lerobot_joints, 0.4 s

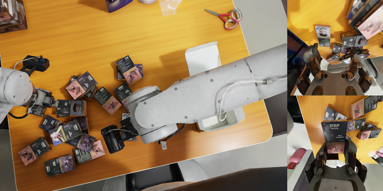R joints 16 -75 -21 -113 -5 -4 69, 275 7 145, 4 6 -100, 97 22 5, 55. L joints 4 -32 9 -94 2 14 -69, 403 311 91, 0 1 -100, -38 -93 0, 93. Camera 220 19 881, 17 -3 -98, -20 -98 0
{"right_j1.pos": 16.4, "right_j2.pos": -74.5, "right_j3.pos": -21.1, "right_j4.pos": -112.7, "right_j5.pos": -5.2, "right_j6.pos": -4.2, "right_j7.pos": 68.9, "right_grip.pos": 46, "left_j1.pos": 3.5, "left_j2.pos": -31.9, "left_j3.pos": 8.8, "left_j4.pos": -94.4, "left_j5.pos": 2.1, "left_j6.pos": 13.8, "left_j7.pos": -69.3, "left_grip.pos": 77}

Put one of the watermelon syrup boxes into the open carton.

{"right_j1.pos": 21.6, "right_j2.pos": -60.6, "right_j3.pos": -26.6, "right_j4.pos": -121.4, "right_j5.pos": -19.6, "right_j6.pos": -32.8, "right_j7.pos": 62.5, "right_grip.pos": 34, "left_j1.pos": 4.0, "left_j2.pos": -33.5, "left_j3.pos": 8.4, "left_j4.pos": -98.4, "left_j5.pos": 0.8, "left_j6.pos": 22.2, "left_j7.pos": -69.1, "left_grip.pos": 86}
